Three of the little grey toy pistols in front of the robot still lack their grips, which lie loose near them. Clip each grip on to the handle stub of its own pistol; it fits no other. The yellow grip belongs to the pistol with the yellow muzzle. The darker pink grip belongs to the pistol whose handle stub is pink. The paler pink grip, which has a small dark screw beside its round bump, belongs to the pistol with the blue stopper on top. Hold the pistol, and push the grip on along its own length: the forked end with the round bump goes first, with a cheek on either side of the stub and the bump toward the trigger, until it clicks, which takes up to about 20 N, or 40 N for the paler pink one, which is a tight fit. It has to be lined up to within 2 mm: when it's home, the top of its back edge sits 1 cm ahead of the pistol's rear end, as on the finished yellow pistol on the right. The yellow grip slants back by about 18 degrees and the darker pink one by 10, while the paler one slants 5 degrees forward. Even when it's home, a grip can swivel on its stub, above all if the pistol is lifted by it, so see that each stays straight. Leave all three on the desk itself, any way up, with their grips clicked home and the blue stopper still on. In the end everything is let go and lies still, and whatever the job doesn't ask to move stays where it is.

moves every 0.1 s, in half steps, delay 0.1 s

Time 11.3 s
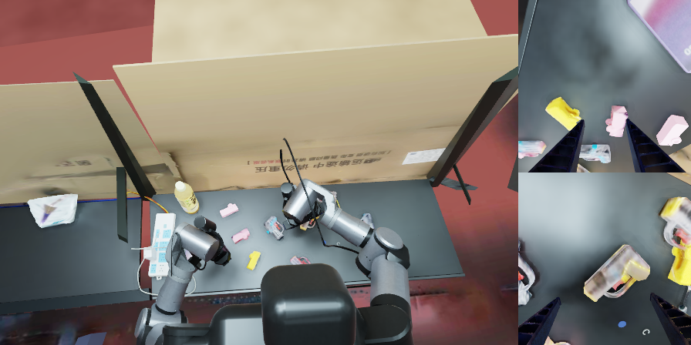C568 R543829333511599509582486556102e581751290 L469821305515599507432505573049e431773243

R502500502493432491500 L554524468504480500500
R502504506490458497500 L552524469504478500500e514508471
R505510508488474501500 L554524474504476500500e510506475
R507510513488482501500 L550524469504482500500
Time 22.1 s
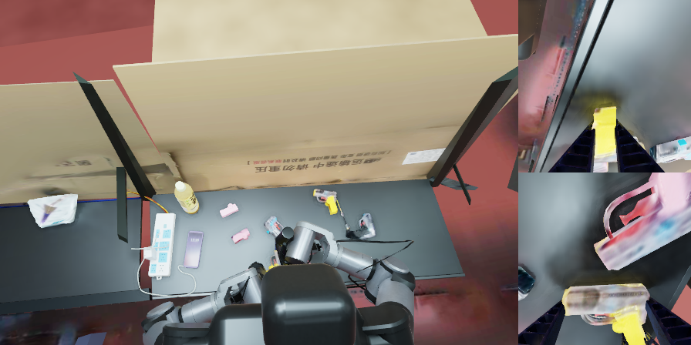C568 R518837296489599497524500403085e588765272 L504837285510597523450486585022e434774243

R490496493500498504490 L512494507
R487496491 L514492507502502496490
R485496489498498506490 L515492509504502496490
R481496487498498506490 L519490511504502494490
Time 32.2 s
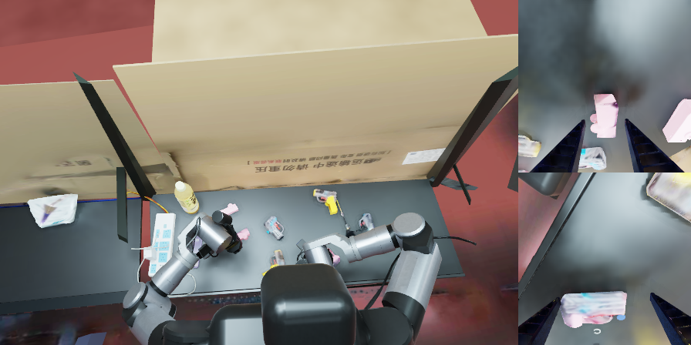C568 R553832297508599508431500573102e600730294 L478833319518598511447500584047e423764258

R539502513 L500508500
R526500508 L500506498
R512510505e513510489 L500512498
R504520502e507518488 L500518498
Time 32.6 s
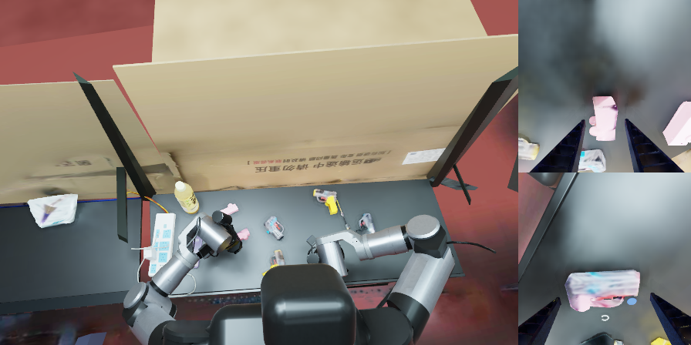C568 R558833299507599507431500572102e606728292 L478834319518598512447500585047e423764258

R506520502 L500518496498498500500
R500510502 L500512494
R500510500 L498512496
R498512500 L498512496
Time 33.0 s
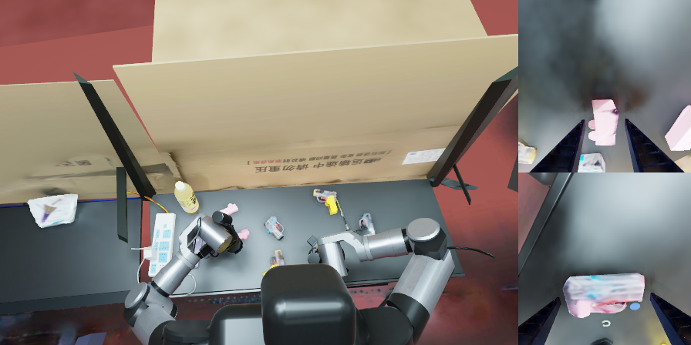C568 R559836299508599508431500573102e606730290 L478836319518598512446500584047e424764258

R500514500 L498514494
R500512500 L500512494
R500512500 L498512496
R498512500 L500512496
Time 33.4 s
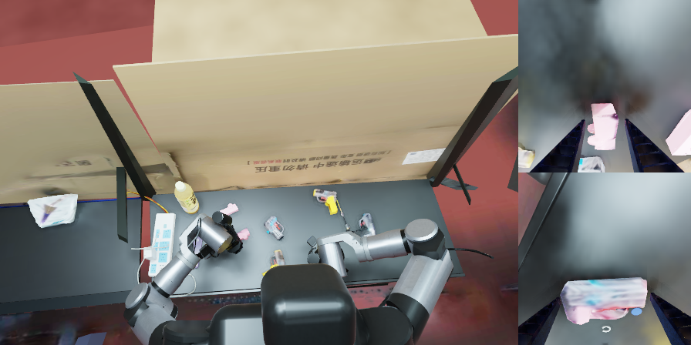C568 R559838299508599507431500573102e606732290 L478838319518598511446500584047e424765257

R498508500 L500510496
L500506494
L498506496
L498506496
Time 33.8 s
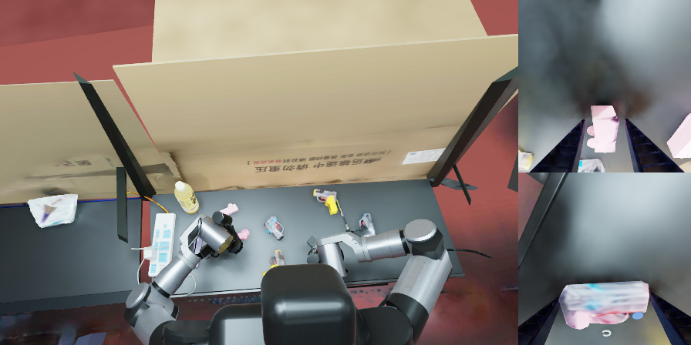C568 R559839299508599507431500573102e605732290 L478838319518598511446500584047e424765257

L498504496
L498504494
L498504496
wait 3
R500500500500500500460 L500500500500500500460
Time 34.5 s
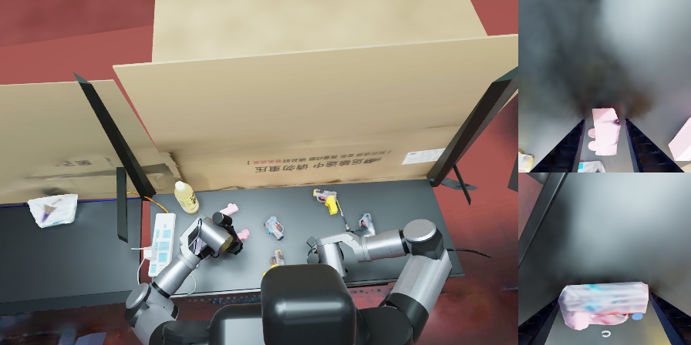C568 R559839299508599507431500573102e605732290 L478839319518598511446500584047e424765257

R500500500500500500460 L500500500500500500460
R500500500500500500460 L500500500500500500467
R500500500500500500460 L500500500500500500476
R500500500500500500460 L500500500500500500476
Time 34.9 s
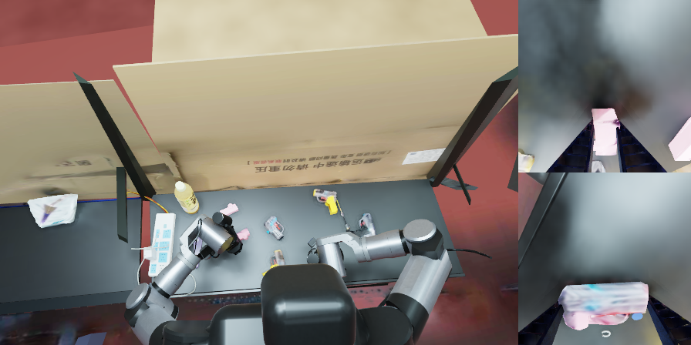C568 R559839299508599507431500573089e605732290 L478839319518598511446500584025e424765257

L500500500500500500476
R484474503498512504490 L500496498
R467450508495522508490 L498492498500502500490
R467448516499520508490 L498490498
R485474509504558504490 L498488498500504500490
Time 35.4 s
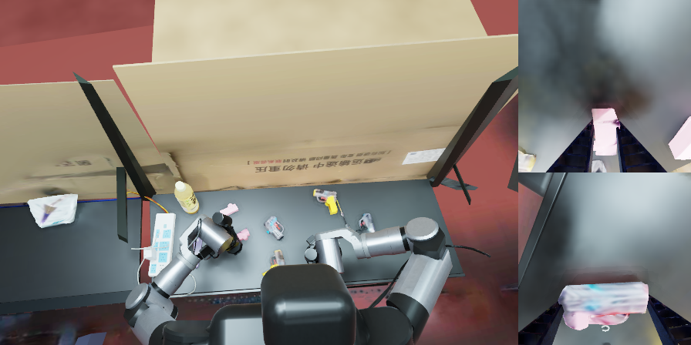C568 R554832300504600505440499580089e605731291 L477838318517598511447500585025e424765257

R498492502504598504490 L498486500500506500490
R496498500506610506490 L496484502
R500498502506610504490e508544472 L498482502500504500490
R498500500504610506490e508546468 L498482500500504500490
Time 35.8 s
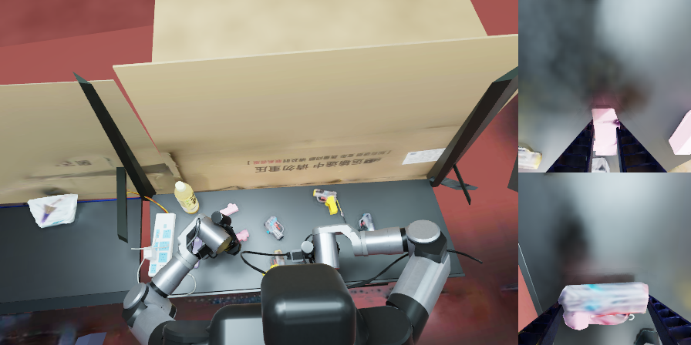C568 R554831300505600505512494599089e606735288 L477836317517598509449501586025e423764257

R498500500506612506490 L498482502502504500490
R500500500506610506490 L496486500502506500490
R500500500504610506490 L494490496
R502498502504610504490 L491494491500504500490
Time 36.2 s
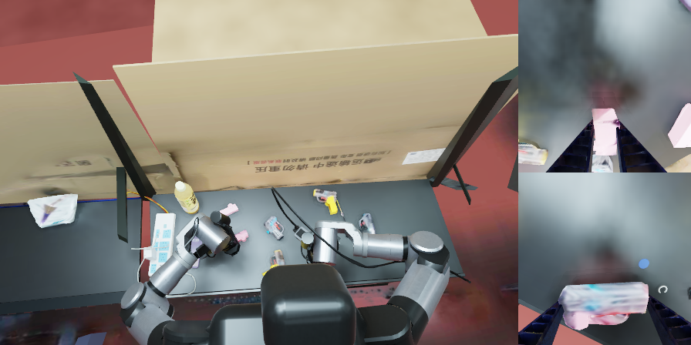C568 R554832300504600505582493557089e607743282 L476834317517598510452500588025e421763257

R500498502506610504490e507538462 L487496487498504500490
R498498500506610506490e509540457 L487498489498504500490
R500500498503612508490 L487498489500504500490
R472492506500574506490 L489498489500504500490
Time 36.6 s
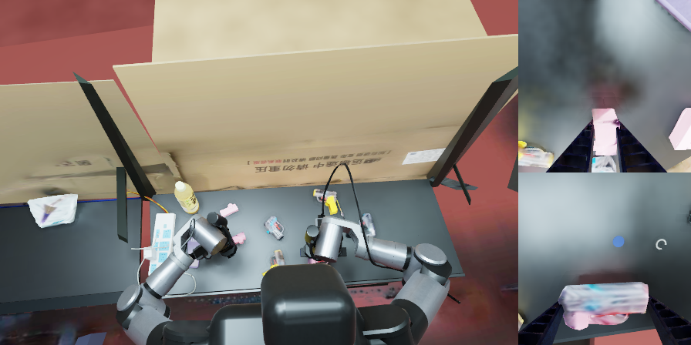C568 R554832300504600505597497478089e607749277 L473833314517598508455501589025e419762256

R443484514498538506490 L491498491500504500490
R445482516498522506490 L494496496
R449490517496520506490 L494496494500502500490
R439496516496524506490 L494496494500504500490
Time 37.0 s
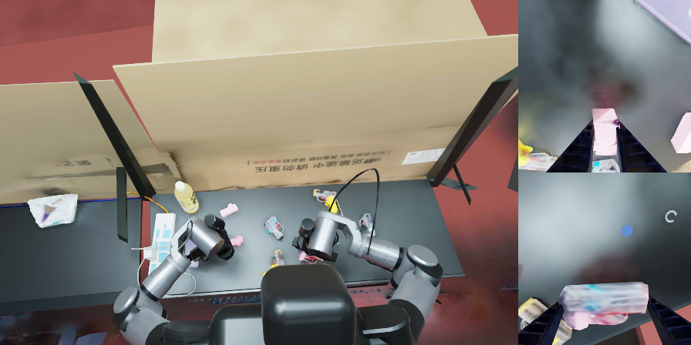C568 R544829302501600501591499457089e601753278 L472833313517598508457500590025e417761255

R437498516496522506490 L494498494
R439498518496522504490e454502527 L494496496500502500490
R435498520496526504490e452498529 L496494496500504500490
R437498518498522506490 L496494498
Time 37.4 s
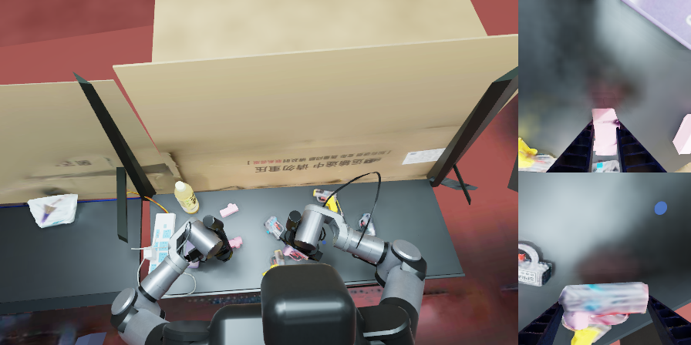C568 R530829306498600498582501442089e591755282 L470833311516598507459500591025e416761254

R439498516496522506490 L496496498
R433498517496524506490 L496496498500504500490
R437496518496522506490 L498494498
R439498518496522506490 L496494498
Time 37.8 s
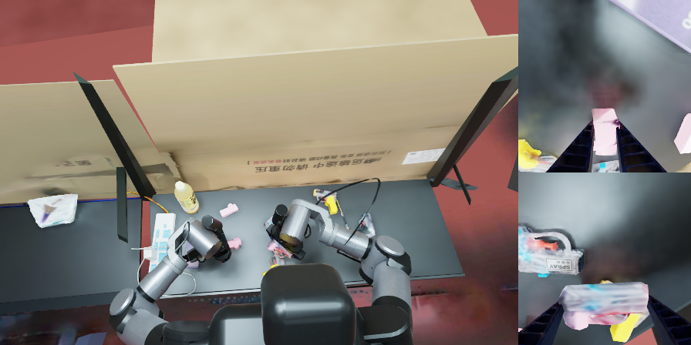C568 R517829308493600496572502430089e581757285 L470833310516598506461501592025e415760254

R437500520496524504490 L498494498500504500490
R441502516496522504490 L496496498
R467500512498514502490 L498496500
R475502510498510502490e483488513 L500496500
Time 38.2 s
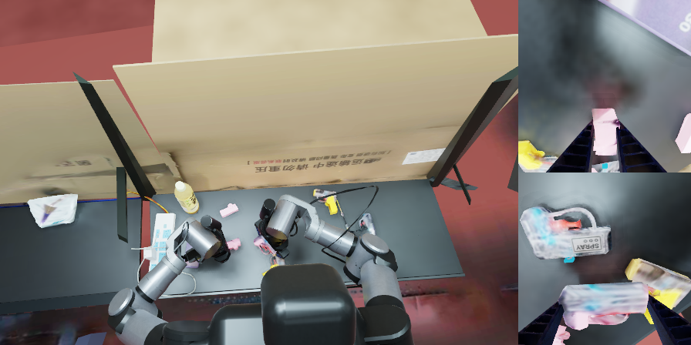C568 R506830311490599494561501421089e572757287 L469832310516599506463501593025e415760254

R469502510498512502490e479486515 L500494500
R471504508498510502490 L498496500500502498490
R476502506496508502490 L498496500
R481502507498508502490
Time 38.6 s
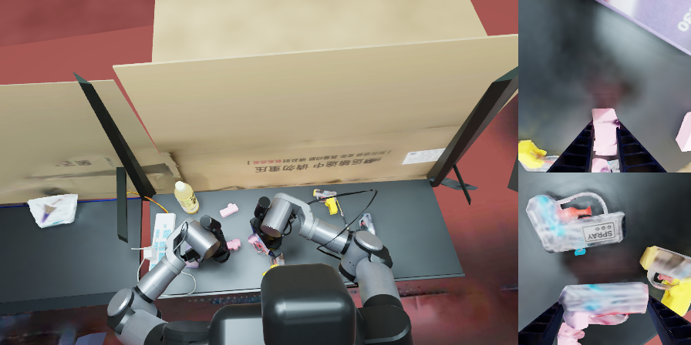C568 R501831312488599493556500417089e568756288 L469832310517598506464501593025e414759253

R483500507498506502490
R488500505498504500490 L500498500
R488498505500504502490
R488498503500506502490e497486512 L500498500500502500490
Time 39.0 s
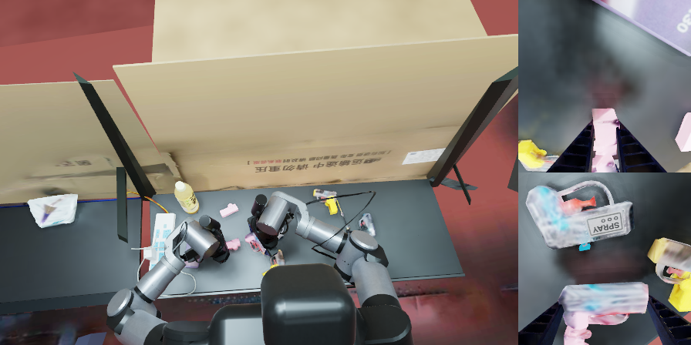C568 R498832313487599492553500415089e566755289 L469832310517598506464501593025e414759253

R488500503e497484514
R494500506500502500490 L500498500
R496500504
hold
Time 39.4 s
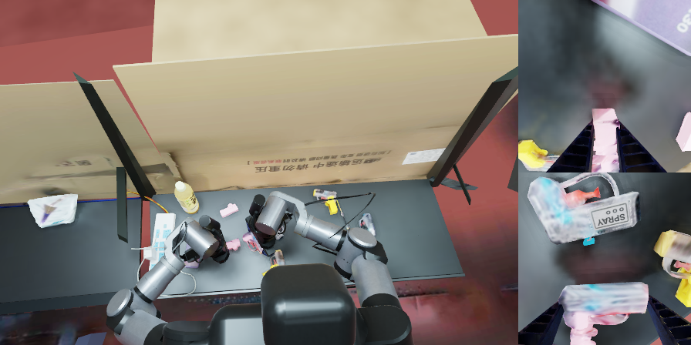C568 R496832313487599492551500414089e565753290 L469832310517598506464501593025e414759253

hold
R498496500
R498496500
hold
hold
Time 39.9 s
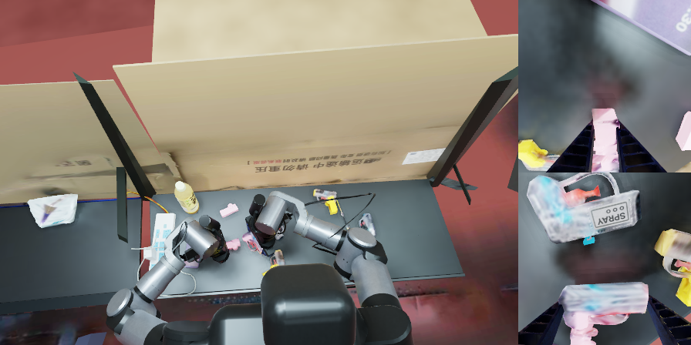C568 R496832313486599492551500414089e565753290 L469831310517598506464501593025e414759253

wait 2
L510500503500498498490
L520502505502498496490
L524502508
L520502505
L516502507
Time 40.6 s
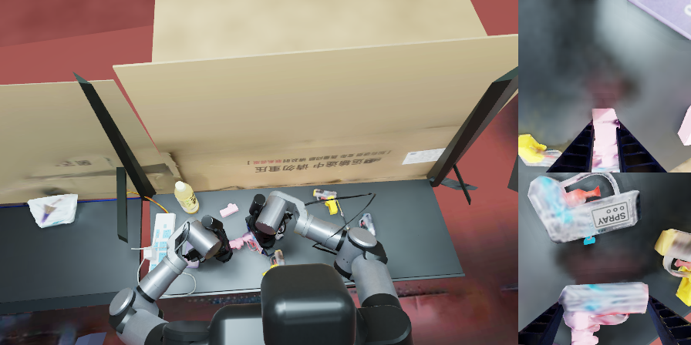C568 R496832313486599492551500414089e565753290 L473831311519598507464501593025e416760254

L512502505
L510502505
L510502503
L510502505
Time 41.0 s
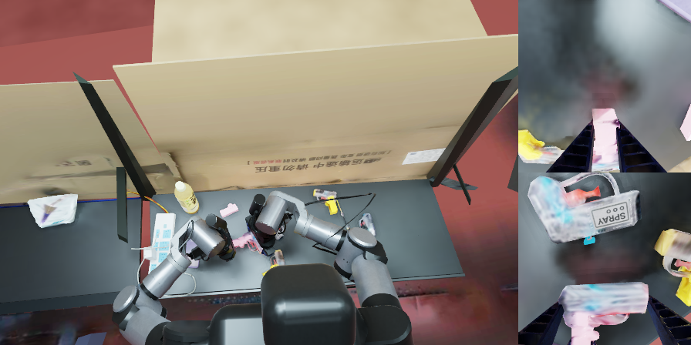C568 R496832313486599492551500414089e565753290 L475831312519598507464501593025e418761256

L510502505
L506502502
hold
hold
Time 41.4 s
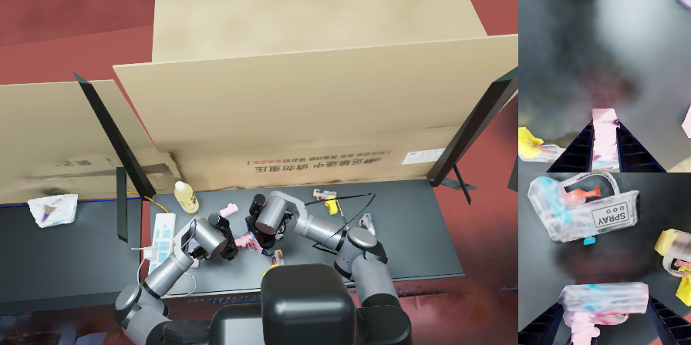C568 R496832313486599492551500414089e565753290 L476831312519598507464501593025e419761257

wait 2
L508502503498500498490
L516502505496500498490
L512500505
R494498498 L512496505
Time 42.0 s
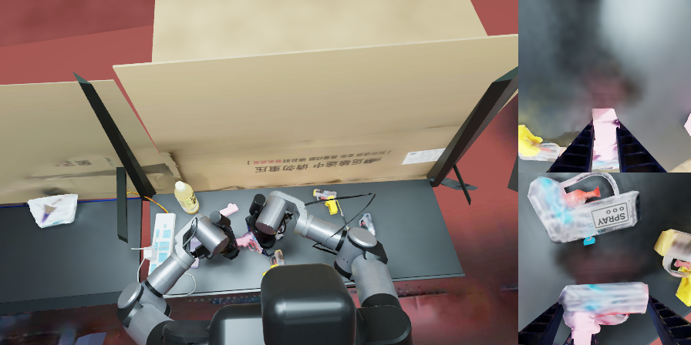C568 R497832313486599492551500414089e565753290 L478832313519598505463502593025e420762258

R488496495 L514494505502502498490
R484496493500498504490e499490508 L516494505
R481496491500496506490e499488510 L520494505502502494490
R481494491500496506490 L524492506503502492490
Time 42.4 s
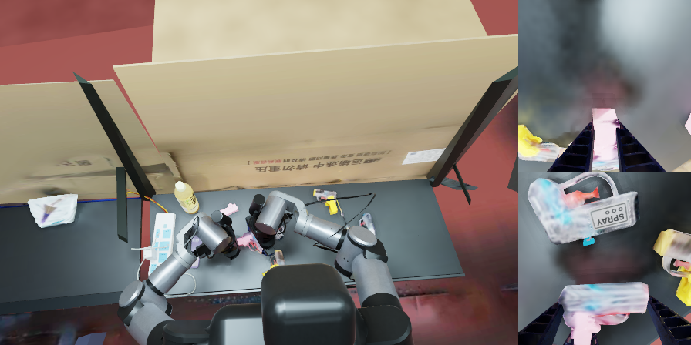C568 R497832313487599492551500414089e565752291 L478832313518598505464502593024e421762259

R475492488498496506490 L526490508503502492490
R475492490498498506490 L526490508503502492490
R477492490500498506490 L524490508502500494490
R481494491500498506490 L520490507502500494490
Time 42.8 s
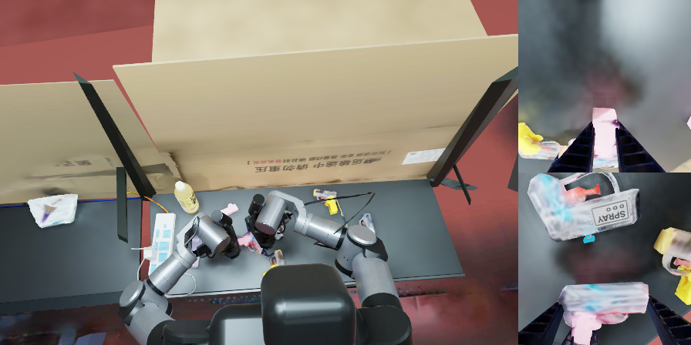C568 R496831313487599492551500414089e565752291 L479832313519598505464503593024e421762259

R481494491500498506490 L520490505504502494490
R481496491500498506490 L520492505504502494490
R481496491 L520492505502502494490
R480496493 L520492507502502494490
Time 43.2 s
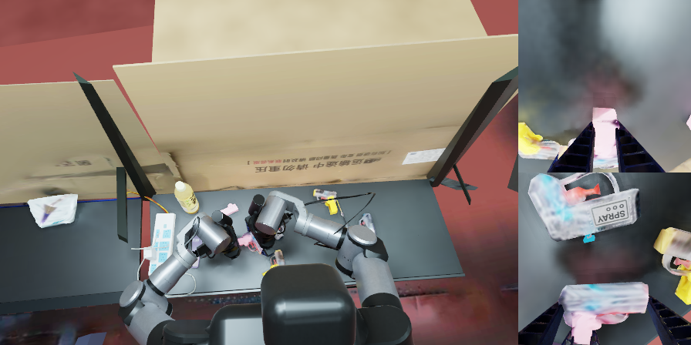C568 R496831313486599492551500414089e566752291 L479832313519598505464502593023e421762259

R480494493 L520492507502502494490
R480494493 L520490507502500494490
R481494491 L520490507502500494490
R481494491 L520492507504502494490
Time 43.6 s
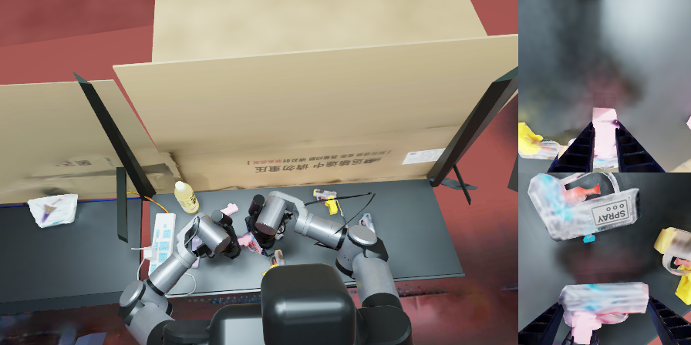C568 R496831313486599492551500414089e566752291 L479832313519598505464503593023e421762259

R480496493 L520492507504502494490
R481496491 L520492507502502494490
R481496491 L520492505502500494490
R484508493 L516504505
R488518495498500502490 L512516505500502496490
R492520493 L510520501
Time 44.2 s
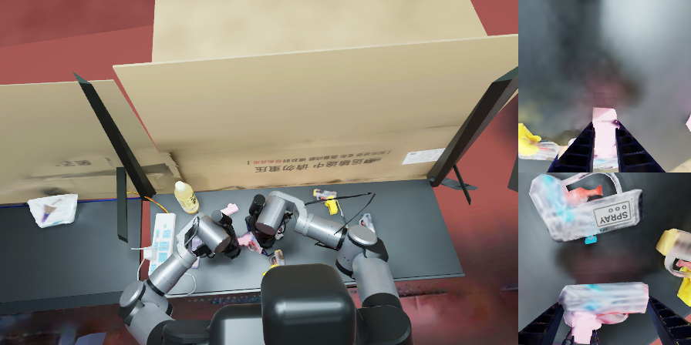C568 R496833313486599492551500414089e565752291 L479833313520598505464503593023e421762258

R494516496 L508516501
R494514498 L506514500498500498490
R496512498500500500490 L504512500
R496510498 L502510500
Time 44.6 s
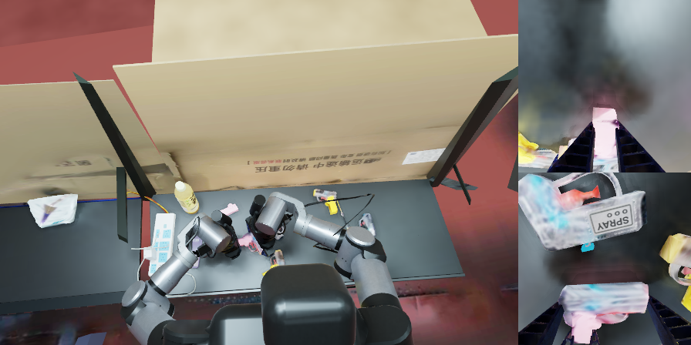C568 R496836313486599491551500414089e564752291 L479836313520598504464504593023e422763258

R498510500e500492506 L500510500
R500512500e499490508 L500512498
R502510500 L500512500498500500490
R502506500 L500508498
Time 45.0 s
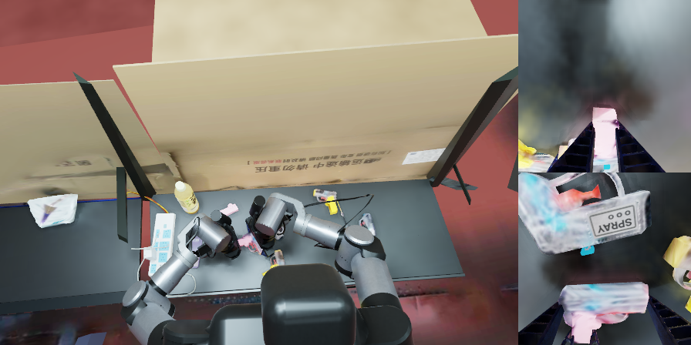C568 R496838313486599492551500414089e564752291 L479838313521598503465504593023e422763258

hold
hold
hold
hold
R500502500500500498515 L498502498500500500514
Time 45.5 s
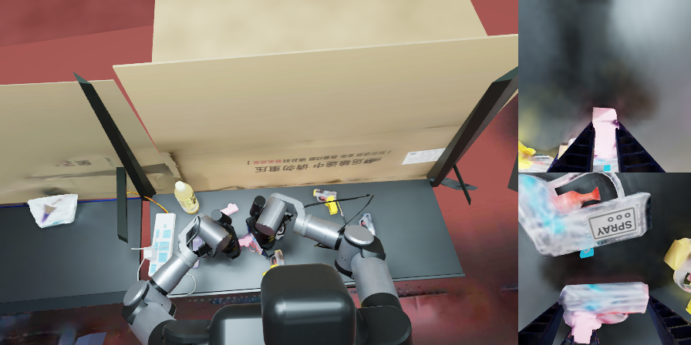C568 R496838313486599492551500414089e564752291 L479839314521598503465505593023e423763259

R500502500500500498515 L498502498500500500513
R500502500502500500513 L498502498500500500511
hold
hold
